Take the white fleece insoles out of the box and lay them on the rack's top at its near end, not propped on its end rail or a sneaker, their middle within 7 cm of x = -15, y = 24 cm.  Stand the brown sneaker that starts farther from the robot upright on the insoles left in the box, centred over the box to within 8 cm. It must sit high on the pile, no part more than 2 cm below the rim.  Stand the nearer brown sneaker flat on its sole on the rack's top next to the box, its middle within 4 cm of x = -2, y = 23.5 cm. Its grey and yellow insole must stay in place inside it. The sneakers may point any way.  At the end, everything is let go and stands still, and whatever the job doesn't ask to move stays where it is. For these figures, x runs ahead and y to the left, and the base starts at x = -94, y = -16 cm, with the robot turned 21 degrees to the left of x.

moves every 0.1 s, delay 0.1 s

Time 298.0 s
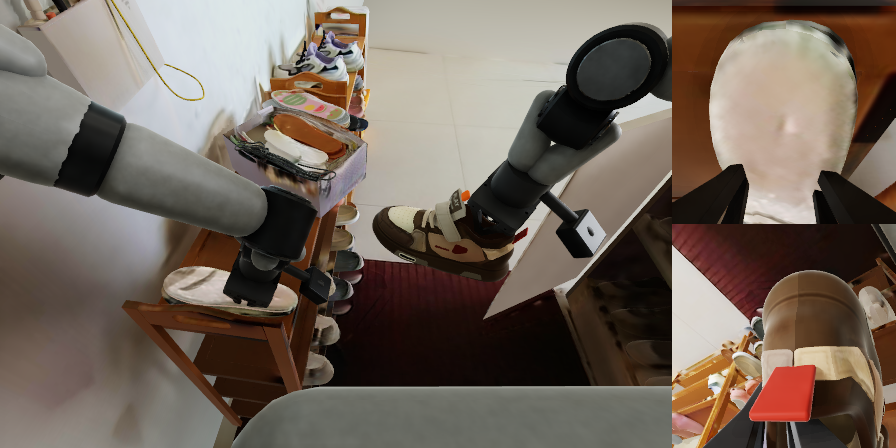C547 R552596337495597523429513431012e606514275 L460622324460592505485499401037e439513287

hold
hold
L499500500500500500531
L499500500500500500531
L499500500500500500519
hold
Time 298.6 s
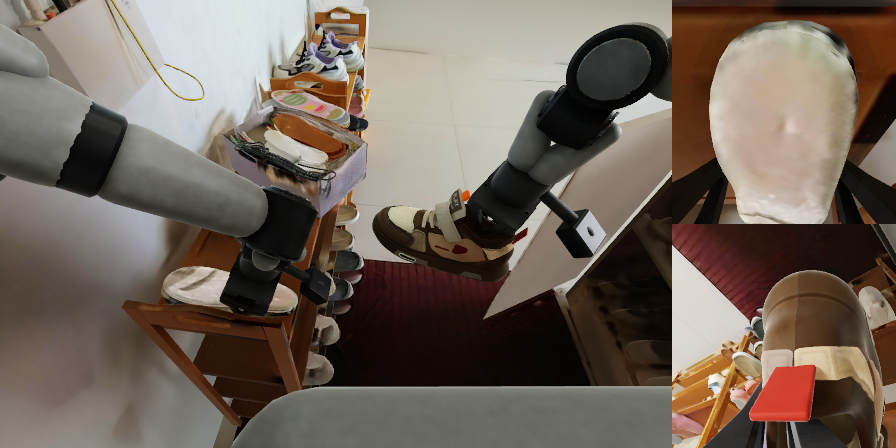C547 R552596337495597523429513431012e606514275 L460622324460591505486499401065e439513287

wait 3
L499495500
L499490500
L501477501
L502467499
L503455501500500500494
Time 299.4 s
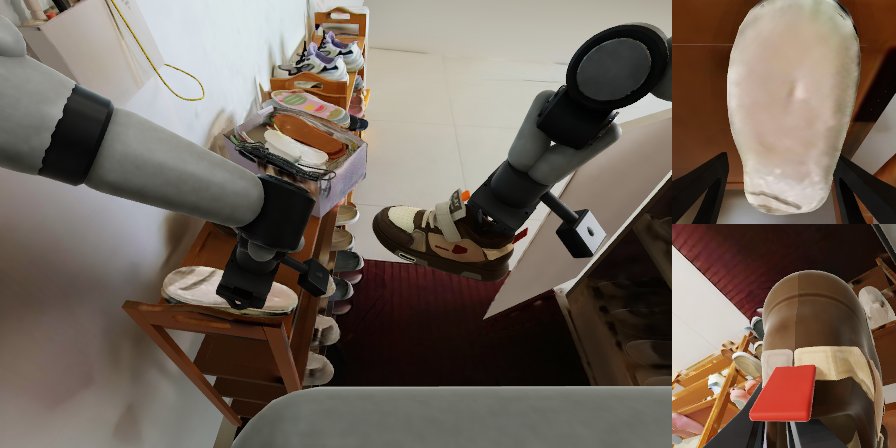C547 R552596337495597523429513431012e606514275 L460616325460591506486500401066e439509284

L503448502500500500494
L506451507499501499490
L508458511498501499494
L511472522497503499490
L512482533495505499493
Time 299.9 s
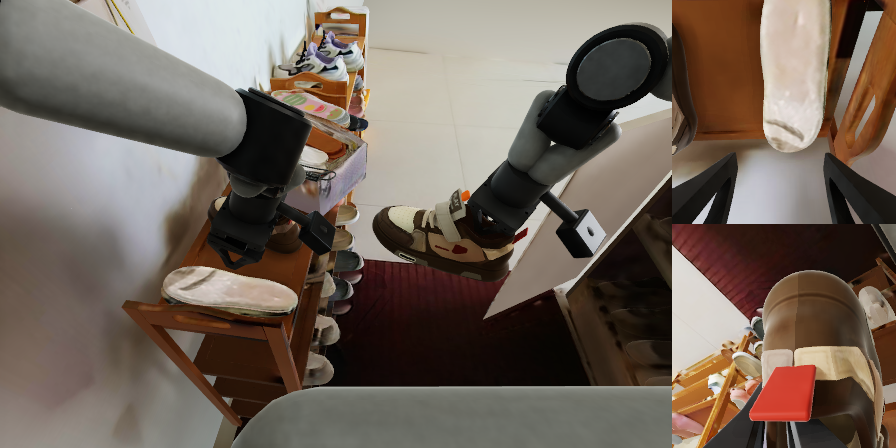C547 R552596337495597523429513431012e606514275 L463595328461592504484497401053e441496273

L514495537493507499491
L515504536493507499494
L512509527493506499493
L511507521494505499500
L507504513496503499500e511504512
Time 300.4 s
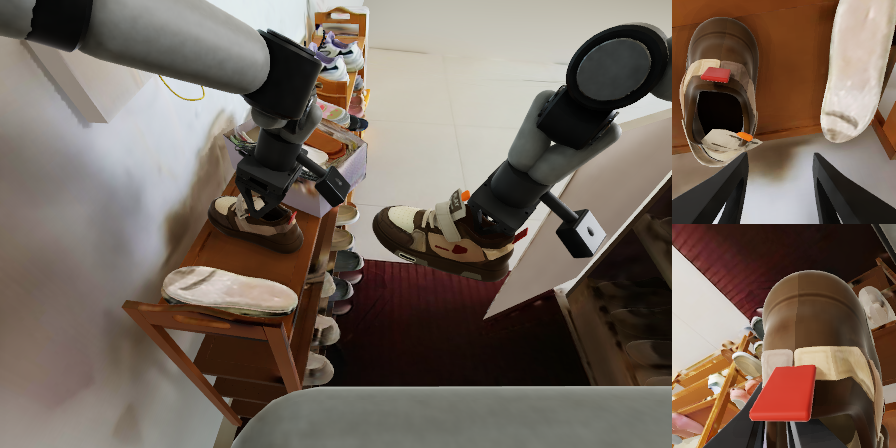C547 R552596337495597523429513431012e606514275 L468592345463593500474490404041e447498281

L505503508497502500500e509502507
L503502502
hold
L500501498
L500501498
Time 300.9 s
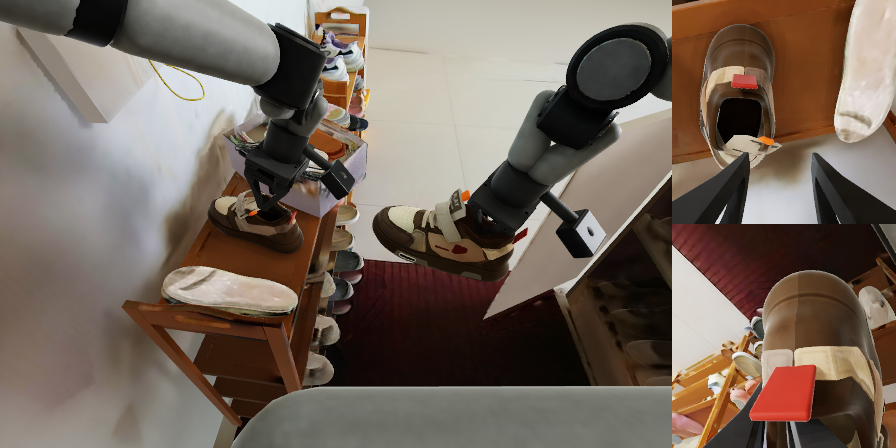C547 R552596337495597523429513431012e606514275 L470593350463593498471486405039e450499285

L501501498
L500501498
L500501498
L500501498
L500501498
L500501498
L501501499
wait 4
L499504501
L498508502
L496518505
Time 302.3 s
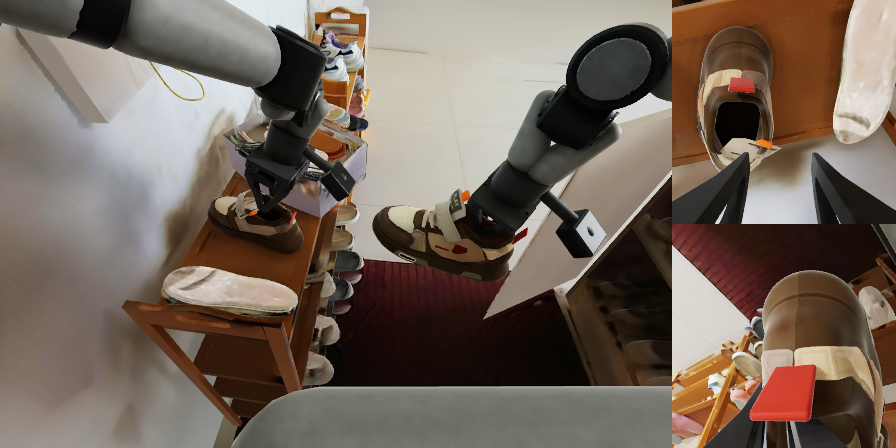C547 R552596337495597523429513431012e606514275 L470594349463593497471485405039e450500285

L494525507
L492531506500501499500
L490534505
L490529502
L492524499
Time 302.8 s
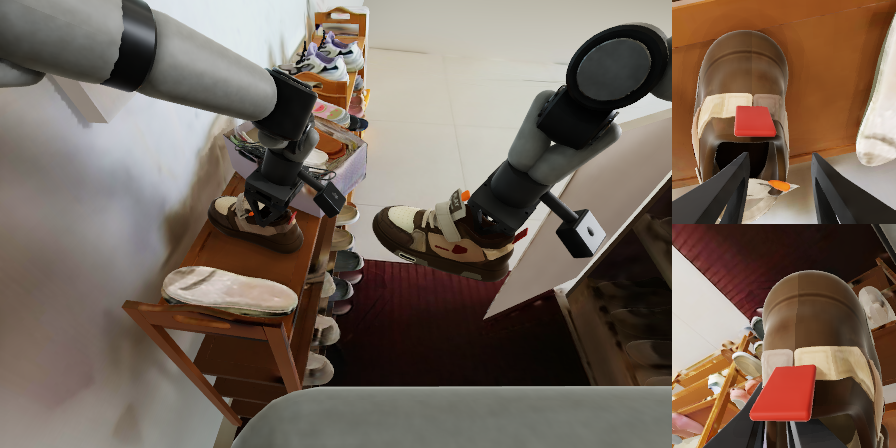C547 R552596337495597523429513431012e606514275 L467607352464593497471486406039e449507290

L495515500
L496509501
L498506500
L499504499
L500503498
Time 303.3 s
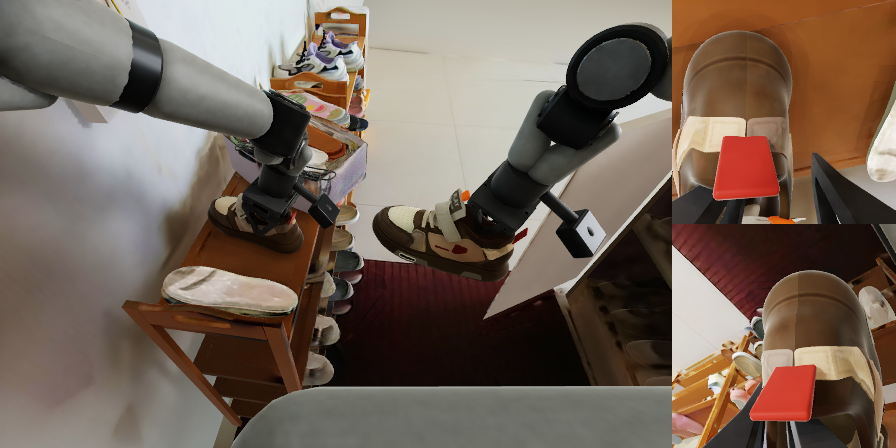C547 R552596337495597523429513431012e606514275 L465612353464593497471486405039e448510292

L500503498
L500503498
L500503498
L500503498
L500503498
L500502498
L500502498
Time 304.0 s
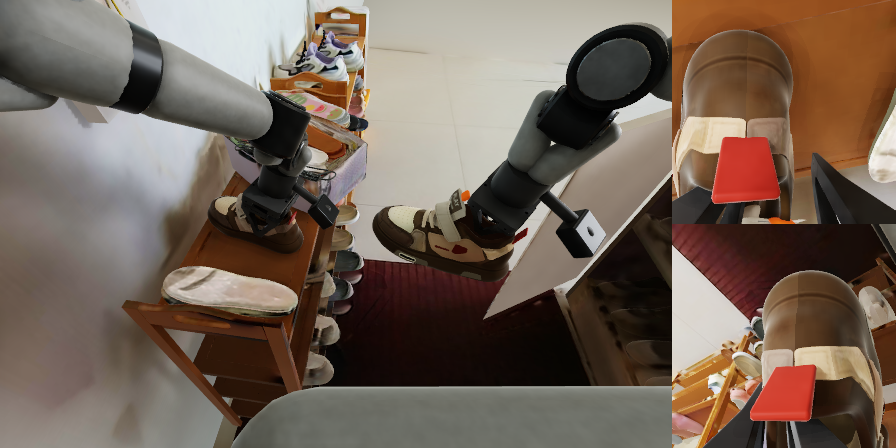C547 R552596337495597523429513431012e606514275 L464612353464593498470486405039e448510292

hold
L499501499500500501461
L500501499500500501461
L501501499500500500476
L501500499500500499488
L501500499499500500488
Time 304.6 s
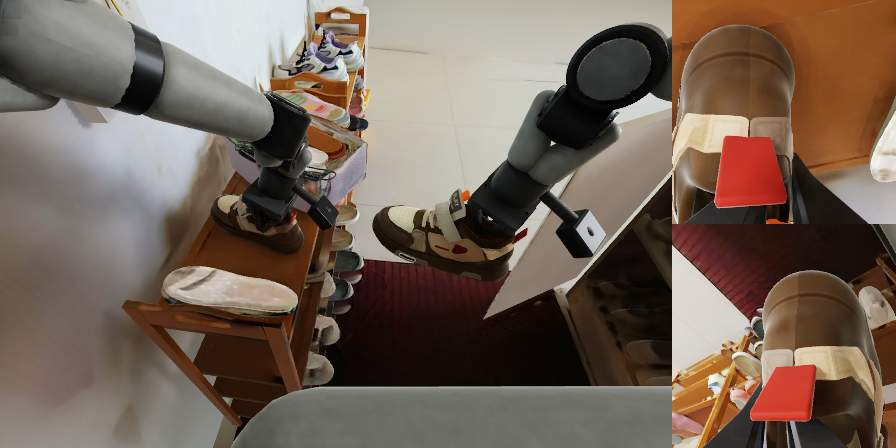C547 R552596337495597523429513431012e606514275 L464612353463593499470487406013e449510292

L501500499499500500488
L501495499
L502491497
L504477497
L506464496
L505447501
L507438502503499500490
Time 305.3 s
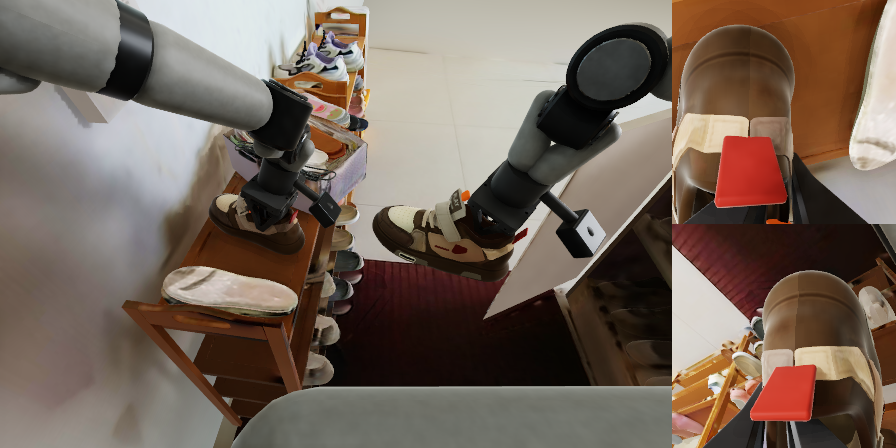C547 R552596337495597523429513431012e606514275 L465606349463593495470483406013e449506289

L509439503504500499490
L508445502503501499490
L507458510502502500490
L508467519502503500490
L510479535502505500490
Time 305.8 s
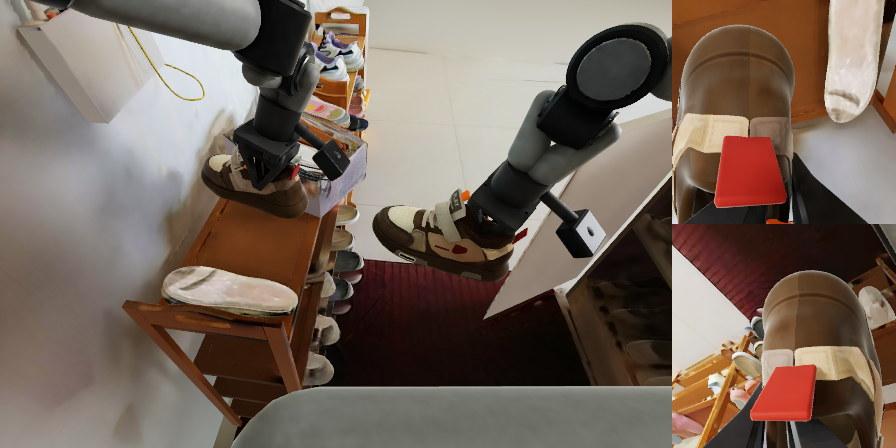C547 R552596337495597523429513431012e606514275 L468585349464593496469484406013e449496280

L510487547503506500490e520508521
L511497555502507500490e525516529
L514500557501509500490
L514500556501509500490
L513501551500508500490
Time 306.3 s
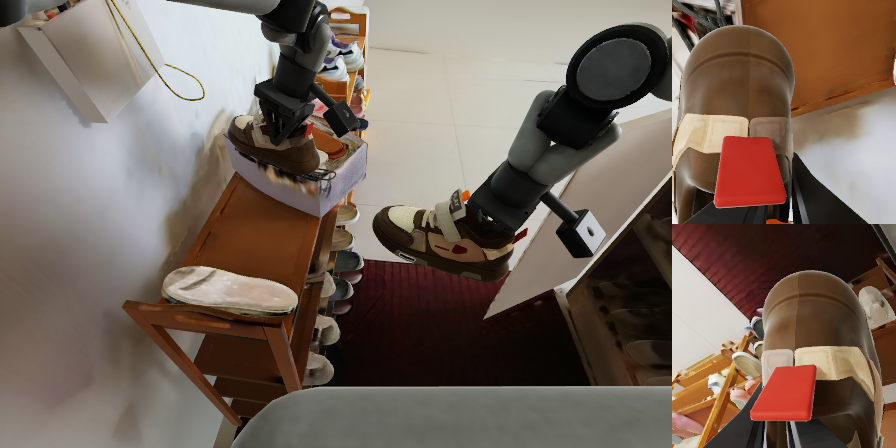C547 R552596337495597523429513431012e606514275 L473580373464593502458486411013e458502292

L510509540500506500490
L509516530500504500490
L507521518
L505520511
L503512507e513509504
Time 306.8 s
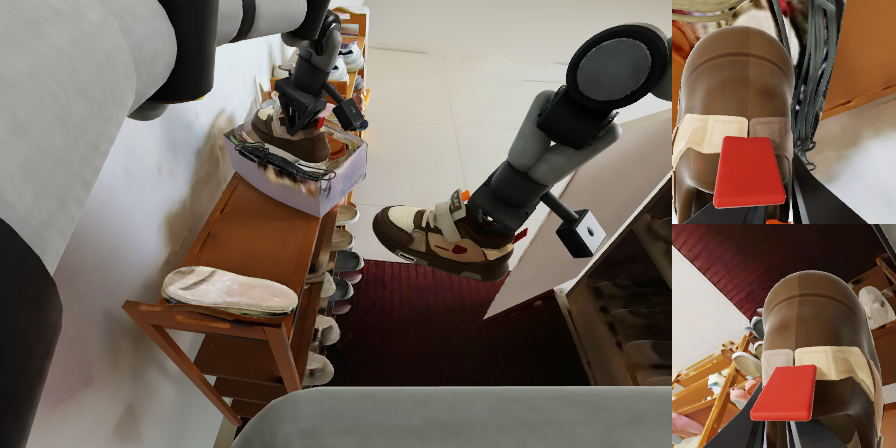C547 R552596337495597523429513431012e606514275 L477587391463593505449485415013e471516304

L500504506e511504502
L501500504
L501498502
L500498501
L500498501
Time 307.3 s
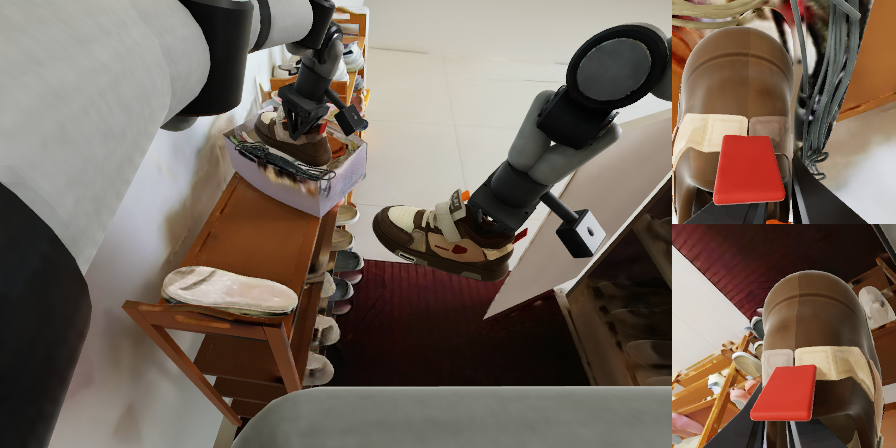C547 R552596337495597523429513431012e606514275 L477591393463593506449485415013e475519305

L500498502
L500498502
L500498501
L500498501
L500498502
L500498502
L500498501
L500498501
L500498501
L500498502501500499526
L500498502501500499526
L500498501501500499520
L500497501
L499496501
L500496502
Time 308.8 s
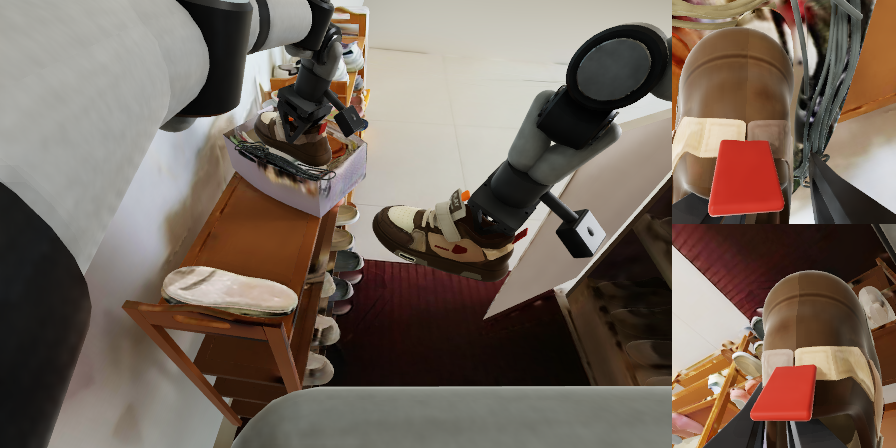C547 R552596337495597523429513431012e606514275 L477591393464593506449486415036e474519305

L501496502
L502491501
L503487499
L507475496
L510463495
L509455491
L507454487501498500500
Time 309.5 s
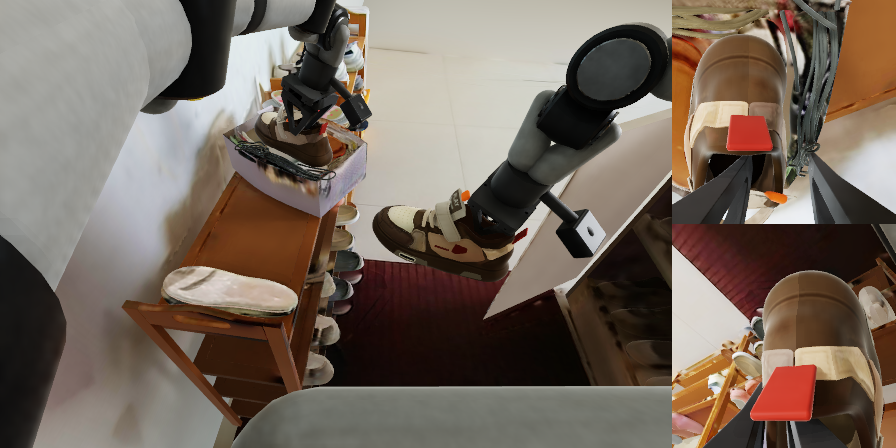C547 R552596337495597523429513431012e606514275 L481584391465593506448485416036e473514302

L498462477501496498500
L490471469502495497500
L480479459503493496500e472462463
L475480454504492495500e471461456
R495500502 L476478451504492494500
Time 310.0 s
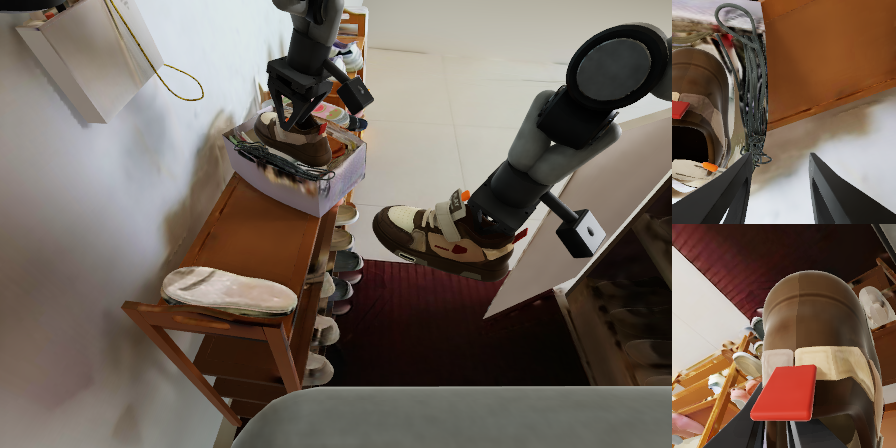C547 R552596337495597523429513431012e606514276 L478574373468595502454486412036e463499290

R490501503 L477478451504491493500
R477502506 L476482450503491494500
R468503509 L476483449503492494500
R454503512 L478483449504492494500
R445504513 L478482449504492493500
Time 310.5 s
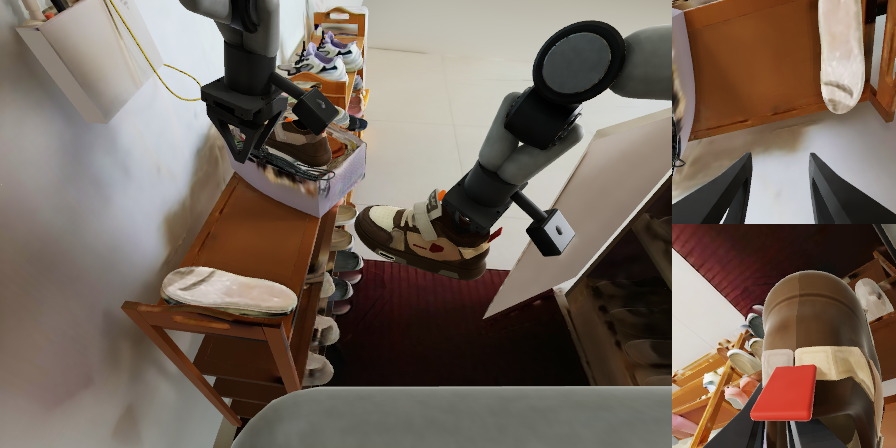C547 R543597339495597523429512431012e601516282 L466569345478598500465492407036e448487265

R439505514 L479483451504492493500
R437506514 L480484452504492494500
R437506514 L484486458503493495500
R437505513 L486486463503494495500
R437505512 L489488471503496496500e481521457
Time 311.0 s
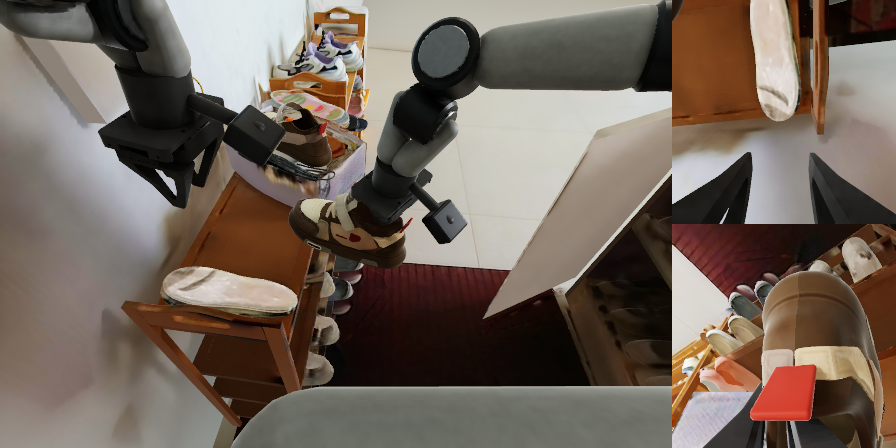C547 R513600346495597523429513431012e581519299 L456565320488599500477497403036e438488237

R437504513 L492490477503497497500e482523465
R439505512 L494492486502497498500
R442506509500498500490 L496493491502498498500
R455513506 L498495496
R464516506 L500496499
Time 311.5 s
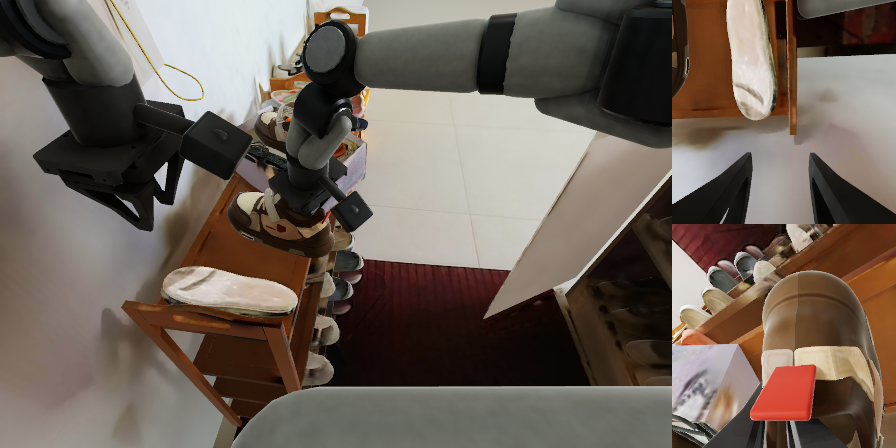C547 R484602353495597524429513431012e556525308 L452563311492600501482499402036e432496224

R479522503 L501496500
R490525502 L501496500e494506499
R495519500 L501496500e493506499
R498514501 L501498500
R498507500
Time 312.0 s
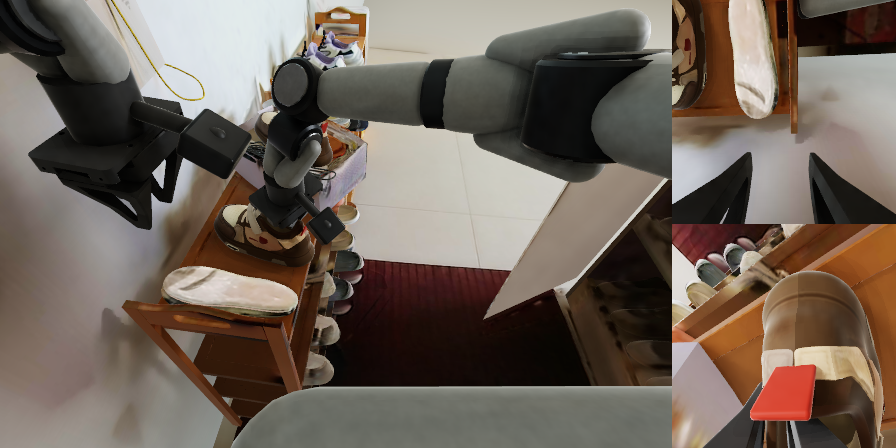C547 R477612355495597524430513430012e547533309 L452562311492600502481500402036e430497224

R498502500 L501497500
L501497500
L500497500
L500498500
L500498501
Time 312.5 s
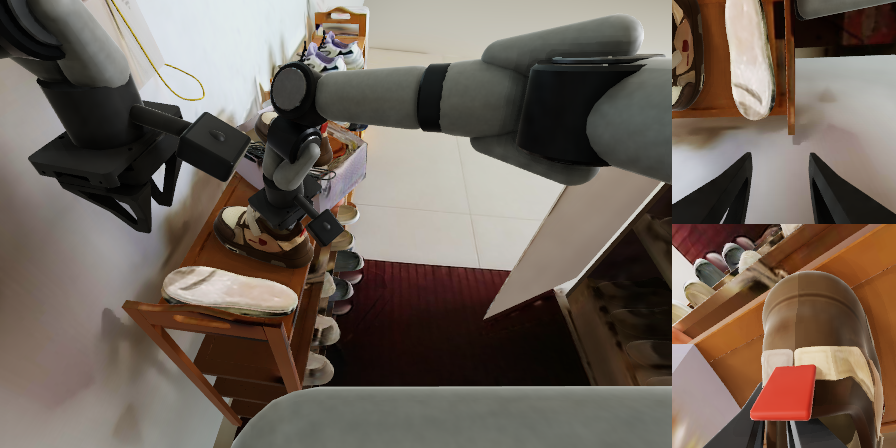C547 R477612355495597524430513430012e546534309 L452563311492600501482500402036e430498224

L500498501
L500498501
L500498501
L500498501
L500498501
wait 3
R500501500500500500527
R500501500500500500527
R500500500500500500521
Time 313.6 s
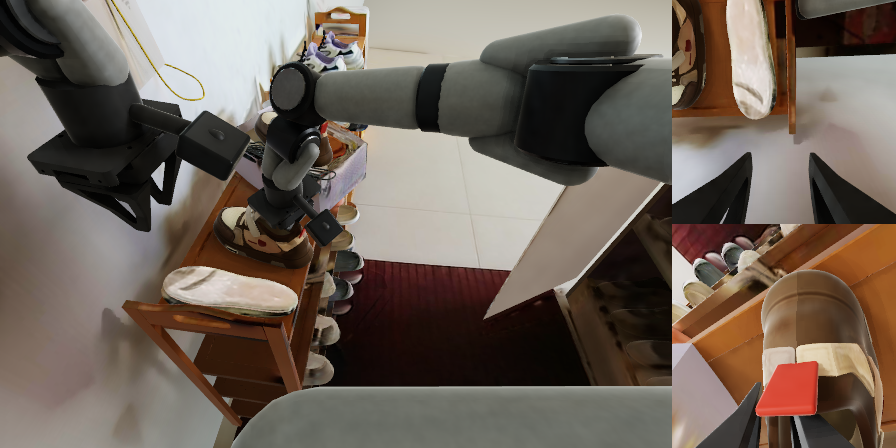C547 R477612355495597523430513430026e546534309 L452562311492600501482500402036e430498223

hold
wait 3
R501496499
R501492498
R501482495
R503473494
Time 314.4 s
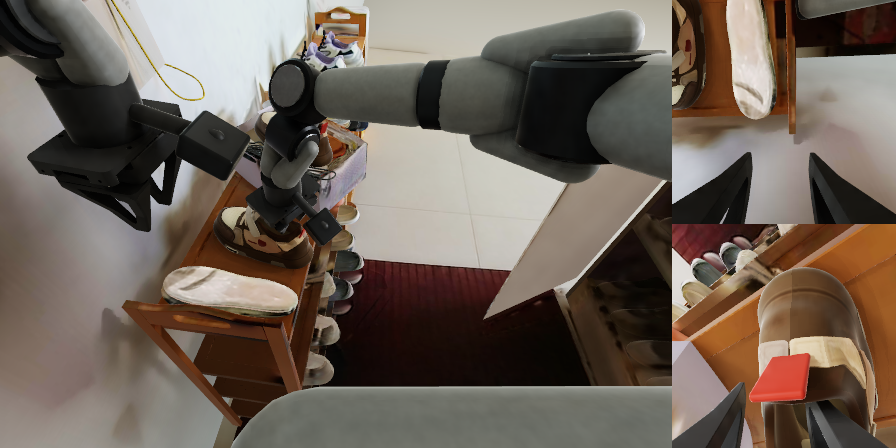C547 R476610354494597523430512430038e546532309 L452562311492600501482500402036e430498223

R507468494
R511468494
R523474496
R533481497
R539487499
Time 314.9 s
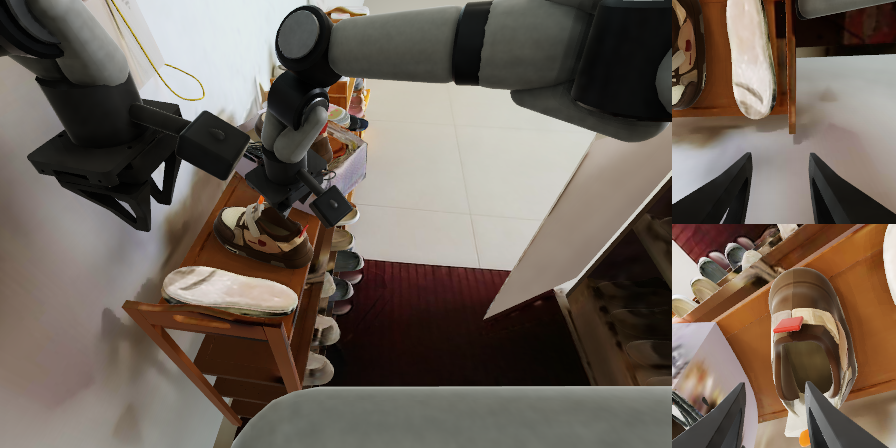C547 R481597351493597523430512430038e553523307 L452562311492600501482500402036e430498223

R539491499
R532494497
R526495497
R517497497
R512498498
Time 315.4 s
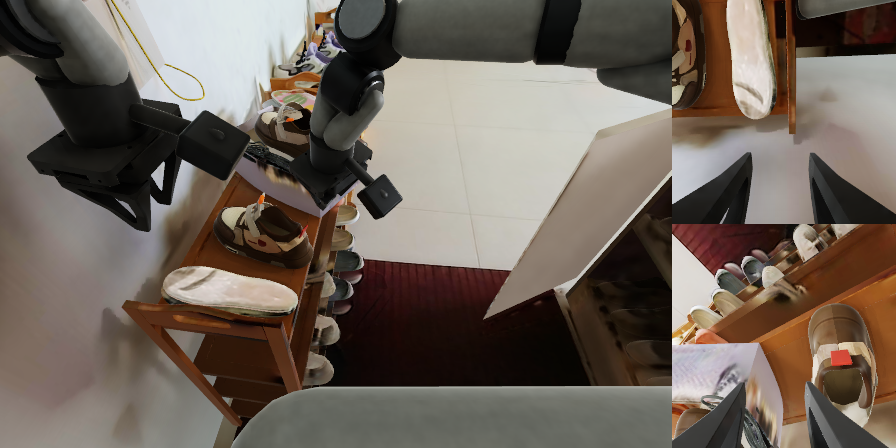C547 R495593351494597523429512431038e566518305 L452562311492600501482500402036e430498223

R506499498
R503499498
R501500498
R501500498
R501500498
R501500498
R501500498
R501500498
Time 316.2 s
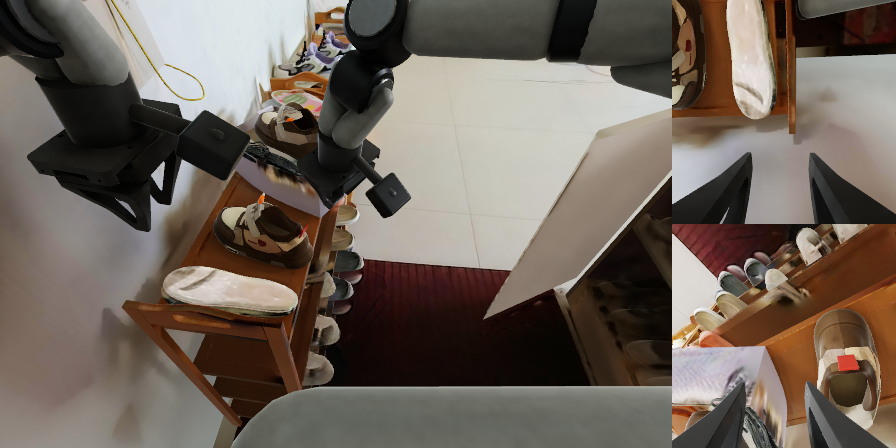C547 R498592350494597523429513430038e568518304 L452562311492600501482500402036e430498223

hold
hold
hold
hold
hold
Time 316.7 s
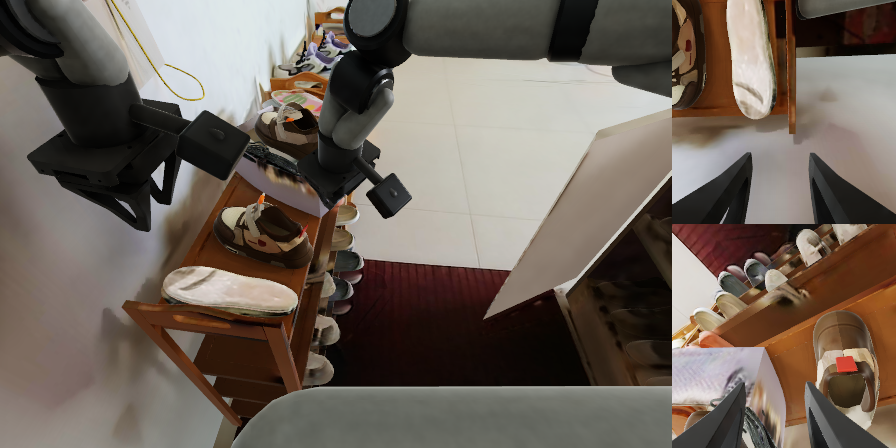C547 R498592350494597523430513430038e568518304 L452562311492600501482500402036e430498223

hold
hold
hold
hold
hold
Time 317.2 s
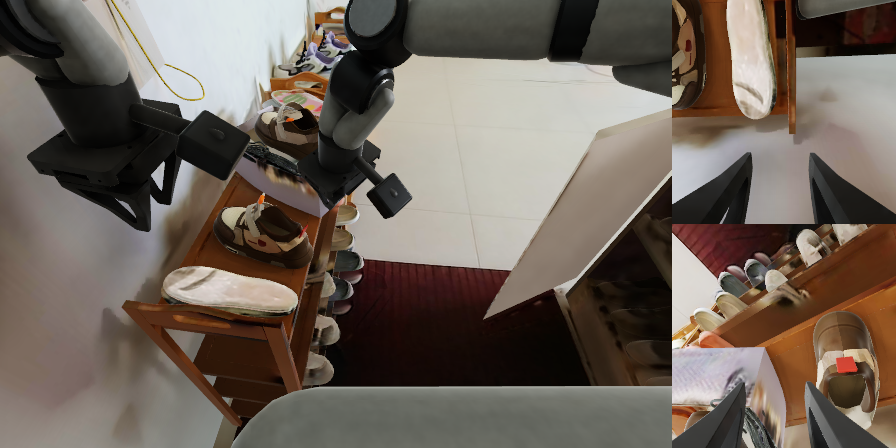C547 R498592350494597523430513430038e568518304 L452562311492600501482500402036e430498223

hold
hold
hold
